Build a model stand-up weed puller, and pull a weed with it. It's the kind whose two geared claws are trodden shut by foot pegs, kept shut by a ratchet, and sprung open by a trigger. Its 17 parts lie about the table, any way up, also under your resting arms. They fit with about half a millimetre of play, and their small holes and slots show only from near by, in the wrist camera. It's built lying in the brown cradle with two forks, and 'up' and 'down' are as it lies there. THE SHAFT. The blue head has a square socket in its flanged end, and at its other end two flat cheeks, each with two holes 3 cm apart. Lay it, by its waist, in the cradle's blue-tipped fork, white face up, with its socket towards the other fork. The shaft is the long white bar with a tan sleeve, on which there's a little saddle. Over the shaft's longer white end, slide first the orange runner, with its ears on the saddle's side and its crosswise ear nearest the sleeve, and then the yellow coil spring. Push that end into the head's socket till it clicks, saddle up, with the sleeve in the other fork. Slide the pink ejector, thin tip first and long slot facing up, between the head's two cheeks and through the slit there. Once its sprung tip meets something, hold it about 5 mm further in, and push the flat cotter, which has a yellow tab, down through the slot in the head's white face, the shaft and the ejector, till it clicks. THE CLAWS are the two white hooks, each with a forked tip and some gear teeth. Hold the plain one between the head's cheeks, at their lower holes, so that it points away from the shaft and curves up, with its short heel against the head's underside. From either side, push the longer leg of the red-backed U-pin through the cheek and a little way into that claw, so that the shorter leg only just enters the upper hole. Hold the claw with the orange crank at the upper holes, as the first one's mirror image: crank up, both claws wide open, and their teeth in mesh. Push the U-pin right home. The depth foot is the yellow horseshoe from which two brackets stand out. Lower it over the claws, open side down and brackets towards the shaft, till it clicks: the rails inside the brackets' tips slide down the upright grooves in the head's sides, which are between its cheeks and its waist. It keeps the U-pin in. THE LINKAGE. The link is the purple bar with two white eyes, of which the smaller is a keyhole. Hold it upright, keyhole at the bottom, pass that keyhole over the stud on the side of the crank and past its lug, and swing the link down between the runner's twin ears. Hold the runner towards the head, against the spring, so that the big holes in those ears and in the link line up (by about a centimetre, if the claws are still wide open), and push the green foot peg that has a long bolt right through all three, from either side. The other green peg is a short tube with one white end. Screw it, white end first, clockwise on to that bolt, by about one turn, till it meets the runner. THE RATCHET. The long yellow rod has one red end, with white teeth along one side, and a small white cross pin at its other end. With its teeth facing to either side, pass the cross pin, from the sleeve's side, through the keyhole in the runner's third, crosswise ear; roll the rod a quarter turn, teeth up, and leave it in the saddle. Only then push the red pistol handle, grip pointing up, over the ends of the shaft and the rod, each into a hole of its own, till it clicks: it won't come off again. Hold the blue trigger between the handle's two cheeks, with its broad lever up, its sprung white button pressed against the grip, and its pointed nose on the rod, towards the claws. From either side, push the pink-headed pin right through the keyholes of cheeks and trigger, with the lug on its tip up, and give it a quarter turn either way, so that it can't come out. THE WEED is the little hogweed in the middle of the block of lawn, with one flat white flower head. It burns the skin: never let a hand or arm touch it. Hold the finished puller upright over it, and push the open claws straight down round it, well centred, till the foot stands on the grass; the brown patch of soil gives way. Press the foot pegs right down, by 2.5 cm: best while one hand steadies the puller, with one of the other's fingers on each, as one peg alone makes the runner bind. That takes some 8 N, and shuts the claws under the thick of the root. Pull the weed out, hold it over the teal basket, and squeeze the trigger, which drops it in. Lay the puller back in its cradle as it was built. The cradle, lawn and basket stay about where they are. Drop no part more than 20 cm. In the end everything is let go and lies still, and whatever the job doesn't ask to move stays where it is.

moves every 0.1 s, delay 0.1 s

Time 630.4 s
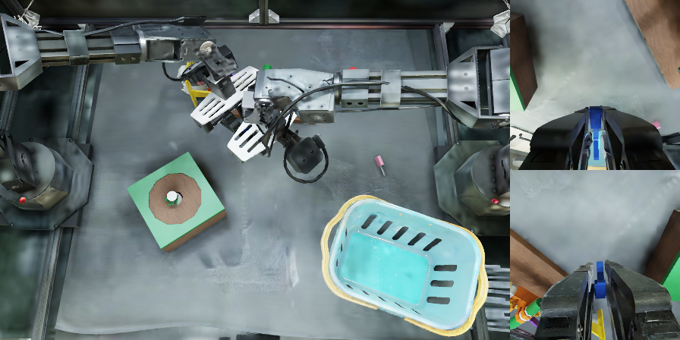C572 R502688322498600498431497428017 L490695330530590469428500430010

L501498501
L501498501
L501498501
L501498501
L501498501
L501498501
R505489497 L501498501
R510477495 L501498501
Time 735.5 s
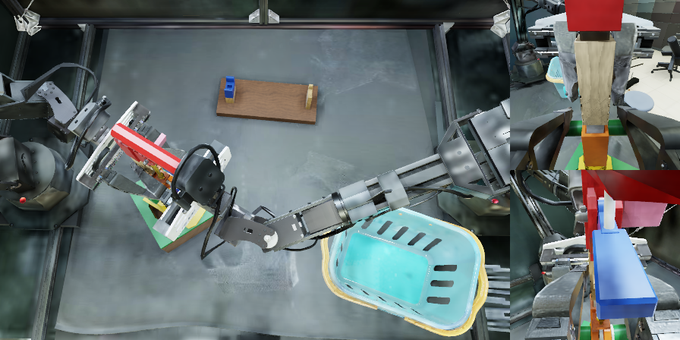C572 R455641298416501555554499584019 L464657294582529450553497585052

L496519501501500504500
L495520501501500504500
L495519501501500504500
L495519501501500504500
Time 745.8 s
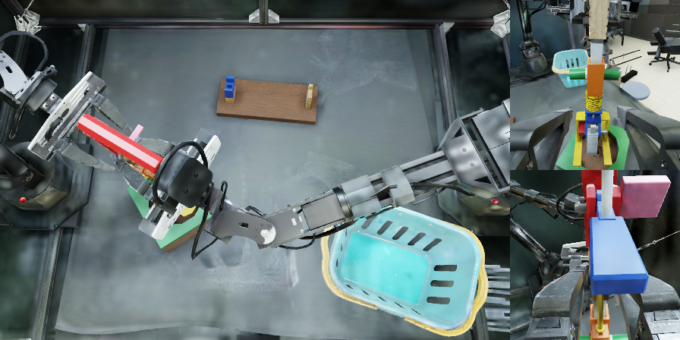C572 R453627296415496552552489584019 L446654305580532450555493583052

R510437502498500508490
R510448502498500509490
R510457502498499508490
R510460503499500508490
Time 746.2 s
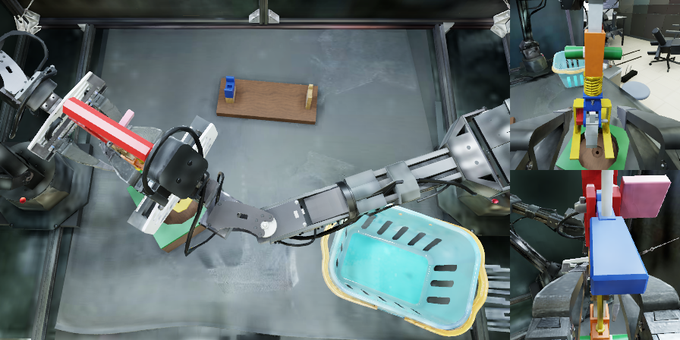C572 R453619296415495553553490584019 L446654305580532450555493583052

R510461502500500508490
R511460503500500508490
R510461502500500508490
R510461502499500507490
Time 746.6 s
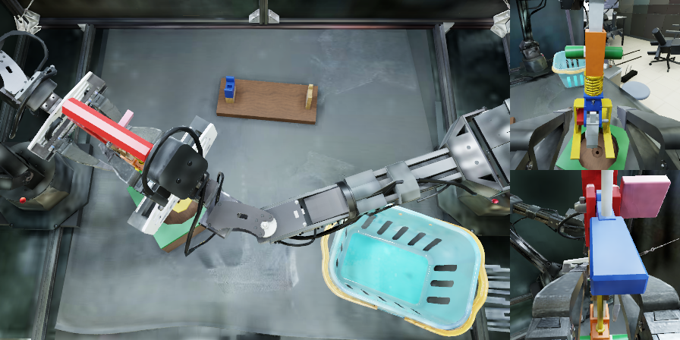C572 R453619296415495552553490584019 L446654305580532450555493583052

R510462502499500507490
R510461503499500508490
R510461503499500508490
R510461503500500508490
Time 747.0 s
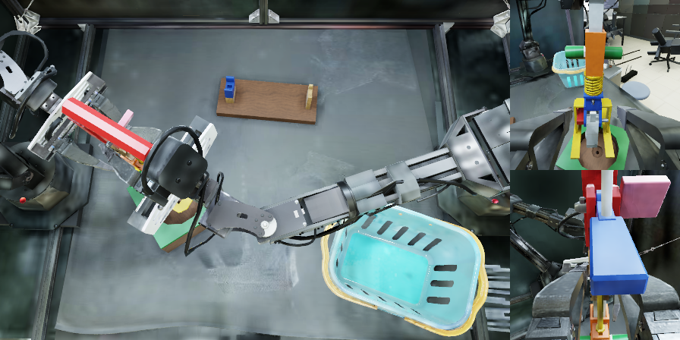C572 R453619296415496553553490584019 L446654305580532450555493583052

R510461503500500508490
R510461502499500508490
R510461502499500508490
R510462502499500508490
R510462503499500508490
R510462503499500508490
R510461503499500507490
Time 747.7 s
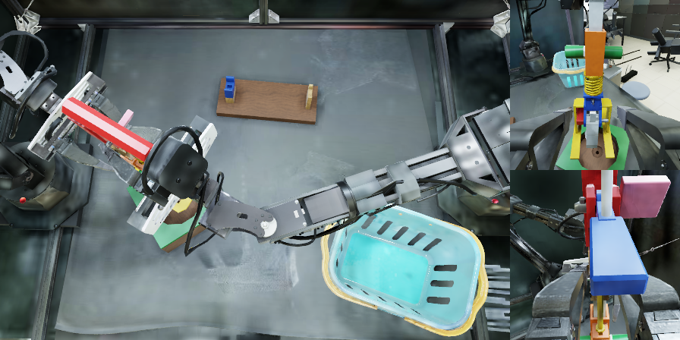C572 R453619296415495553553490584019 L446654305580532450555493583052

R510461502499500508490
R510462502500500508490
R510461503500500508490
R510461503499500508490
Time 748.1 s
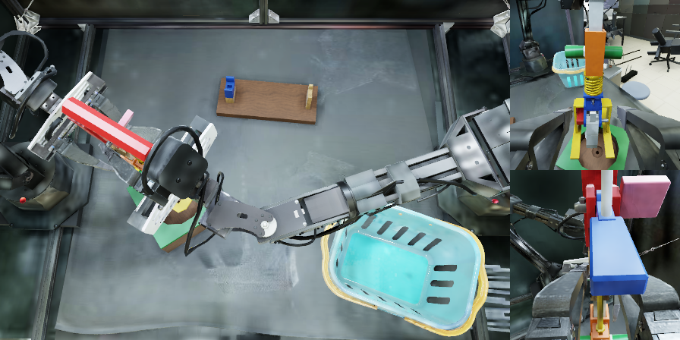C572 R453619296415495553553490584019 L446654305580532450555493583052

R510462503499500507490
R510461502499500508490
R510462502499500508490
R510462503500500508490
R515449503500500508490
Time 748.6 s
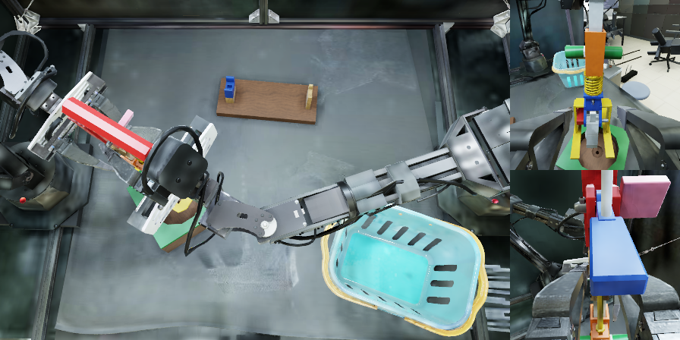C572 R453619296415495553553490584019 L446654305580532450555493583052

R521436503500500507490
R527425502498500508490
R525433502498500509490
R526434500498500509490
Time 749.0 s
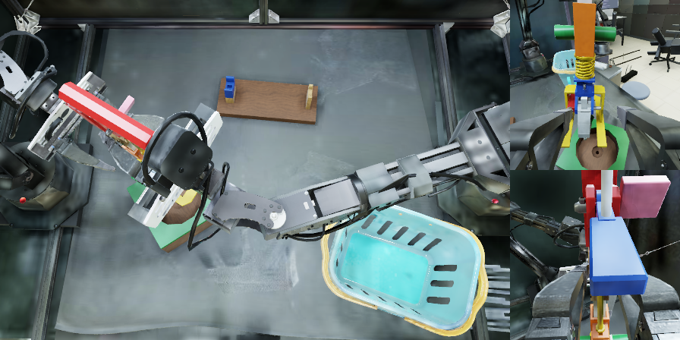C572 R456611297416495553554489584019 L446654305580532450555493583052

R522443498498499508490
R531441496496500507490
R540440495494502507490
R539443495495502507490
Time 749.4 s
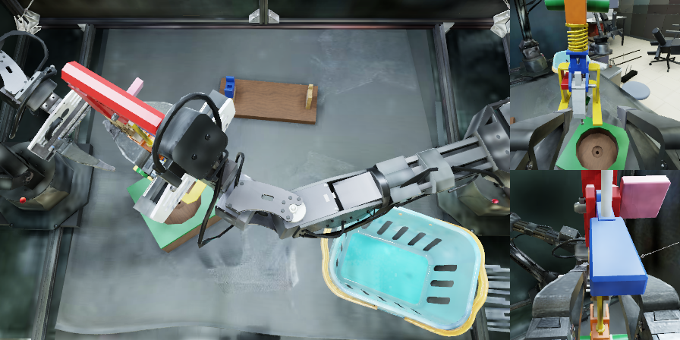C572 R461604297416497555555491583019 L446654305580532450555493583052

R543450494493502506490
R548457495492504505490
R543463497493503504490
R544469496493503503490 L509502508504498501506
